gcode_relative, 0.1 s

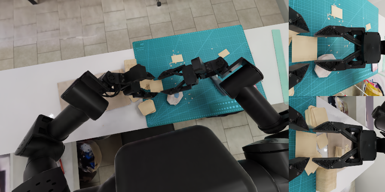R 316 -84 66, -2 87 -49, 100 2 -1, 58. L 318 -52 65, 0 -73 -68, -100 0 1, 68. Camera 159 20 719, 18 -3 -98, -17 -99 0

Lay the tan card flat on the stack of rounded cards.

T1 G91 G1 X0.0 Y0.0 Z0.0 A0.0 B0.0 C0.0 S54.1
T2 G91 G1 X0.0 Y0.0 Z0.0 A0.0 B0.0 C0.0 S53.9
